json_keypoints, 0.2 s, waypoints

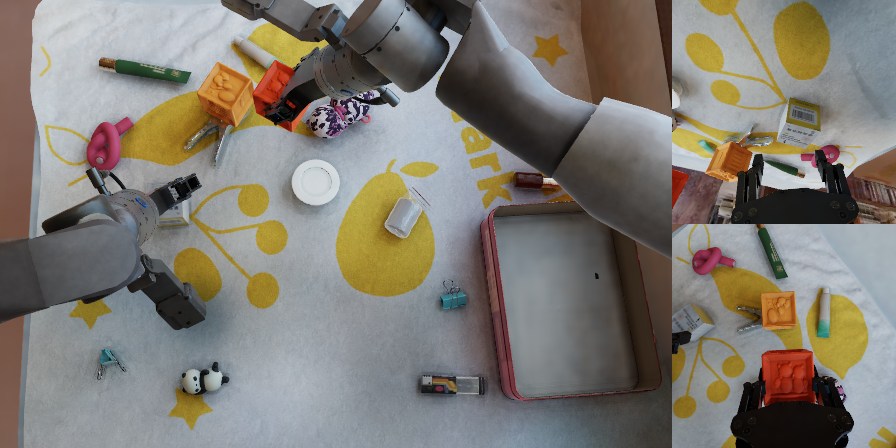R 505 52 134, 24 42 -87, 87 -50 0, 47. L 390 202 84, 45 0 -89, -38 91 -18, 62. Camera 154 9 846, 25 -3 -97, -1 -100 2
{"right": {"points": [475.9, 0.8, 239.1, 475.7, 68.4, 134.4, 533.6, 35.0, 134.1]}, "left": {"points": [335.8, 201.5, 190.8, 374.4, 239.1, 76.1, 405.2, 165.0, 91.1]}}

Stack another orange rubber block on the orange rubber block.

{"right": {"points": [476.2, 9.0, 240.1, 479.9, 74.2, 135.1, 531.0, 44.5, 135.2]}, "left": {"points": [325.9, 201.8, 189.5, 371.6, 242.2, 78.6, 393.8, 165.7, 89.0]}}
